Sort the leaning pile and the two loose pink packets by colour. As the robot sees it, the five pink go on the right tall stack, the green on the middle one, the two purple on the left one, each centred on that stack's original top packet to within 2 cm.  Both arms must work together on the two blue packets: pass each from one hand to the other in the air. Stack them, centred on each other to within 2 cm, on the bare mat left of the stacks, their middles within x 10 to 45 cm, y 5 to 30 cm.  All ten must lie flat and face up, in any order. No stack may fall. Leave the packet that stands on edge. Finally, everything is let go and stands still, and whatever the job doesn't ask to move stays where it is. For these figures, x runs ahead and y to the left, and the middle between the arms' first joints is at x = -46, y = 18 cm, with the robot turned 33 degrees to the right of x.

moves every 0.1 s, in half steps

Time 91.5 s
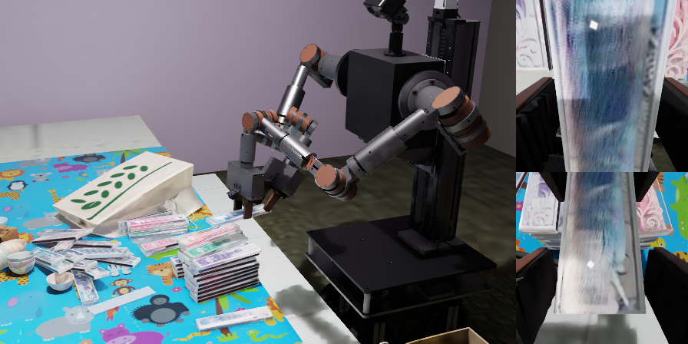C521 R503692682446577466446499584049e525669775 L488694672492600495445500584050e549647628

L500500500500500500494
L500500500500500500494
L500500500500500500504
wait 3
R500500500500498500514
R500498500500498500511
hold
hold
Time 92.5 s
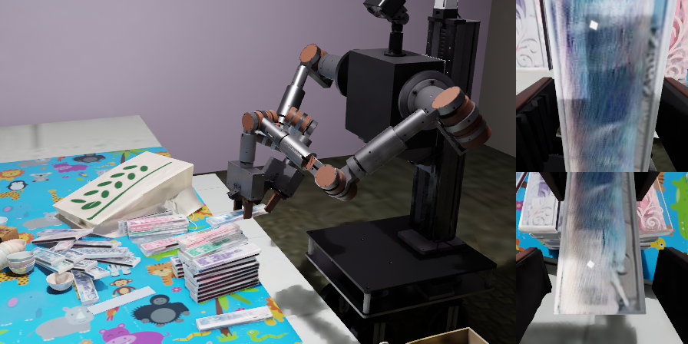C521 R503692682446577466445499584060e525670775 L488694672492600495445500584050e549647628

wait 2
R514500509500500500507
R529500519500500500507
R522504549500502500500 L500500483500502500500
R508510576500504500500e474524548 L499502468
R451514574498508499500e447518562 L500504438500506500500
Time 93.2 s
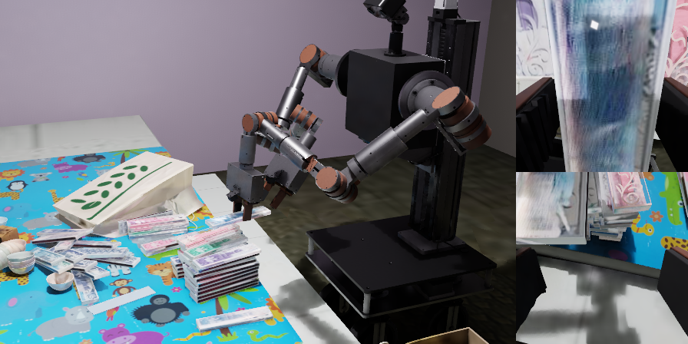C521 R505693694446577466447500585066e522673782 L488695667491599495447500585050e550648623

R400516568500510500500 L501502411500510500500e511506423
R381518569502510501500 L500504385500510500500
R381518567500510500500 L499506371500510500500
R382518571500510500500 L500506368500510500500
R382520571502510501500 L501504370500510500500
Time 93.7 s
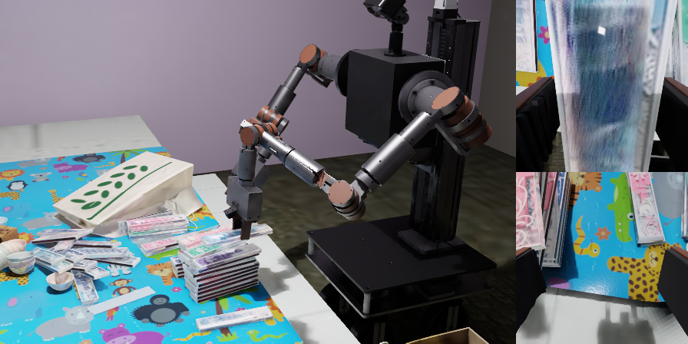C521 R476697712443577471455500589066e508675801 L488696636491599496457500590050e556649600

R381518569502512501500 L500510368500510500500e535506428
R383516570500510500500e472502564 L499518370498510499500e537508435
R383518570500510500500e477502562 L501550389500508500500
R385518568500512500500 L501576404500506500500
R388516565500510500500 L505598429
